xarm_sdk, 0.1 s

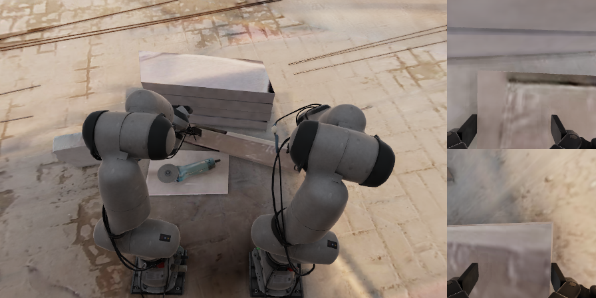R 433 -356 67, 15 35 -92, -31 -87 -38, 89. L 551 142 58, 27 -39 -88, -26 -91 32, 89. Camera -140 -28 1172, 48 1 -88, 2 -100 0
right.set_servo_cartesian([433.0, -356.2, 66.5, -157.7, -1.5, -19.9])
right.set_gripper_position(848)
left.set_servo_cartesian([550.8, 141.6, 58.3, 159.8, -20.1, -9.0])
left.set_gripper_position(850)

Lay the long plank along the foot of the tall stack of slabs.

right.set_servo_cartesian([466.2, -297.8, 72.5, -155.1, 0.3, -16.9])
right.set_gripper_position(845)
left.set_servo_cartesian([549.5, 134.7, 77.3, 155.0, -20.1, -7.3])
